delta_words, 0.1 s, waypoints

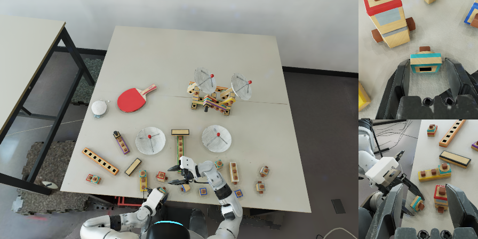R -28 895 201, -94 34 -10, -3 20 98, 51. L -65 1036 159, 48 53 70, 83 -1 -55, 44. Camera 1050, 1 88 47, 100 -1 0

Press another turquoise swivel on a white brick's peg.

R down 1 near 1 tipaway 0 open 1 L left 1 up 1 away 4 ccw 1 tipleft 1 close 44
